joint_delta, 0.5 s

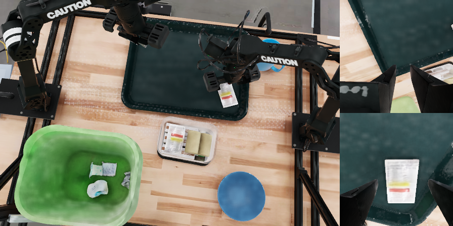R joints -26 108 69 -54 -3 42, 134 -174 43, -6 -3 -100, 36 -93 0, 74. L joints 30 109 112 -85 8 -42, 164 119 223, -5 -16 -99, -32 -93 17, 19. Camera -222 -1 953, 25 2 -97, 12 -99 1

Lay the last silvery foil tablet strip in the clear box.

R501523474549500501501 L500500500500500500499
